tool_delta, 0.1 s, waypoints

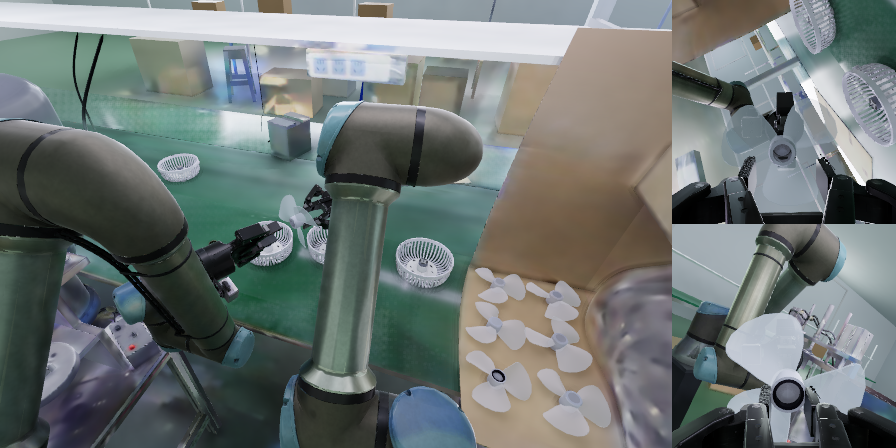R -78 487 638, -75 0 -66, -59 -43 68, 29. L -145 484 580, 75 0 66, -29 90 33, 52. Camera 700, 0 62 78, 100 0 0

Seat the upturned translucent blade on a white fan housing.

R500500500500500500471 L502497540500500500500
